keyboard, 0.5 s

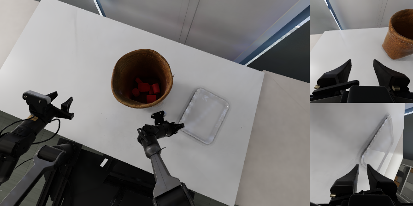R 107 797 33, 62 77 16, 75 -64 20, 23. L -359 598 143, 21 60 77, 94 10 -33, 62. Camera 843, 0 98 20, 100 0 0

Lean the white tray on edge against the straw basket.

R> x1
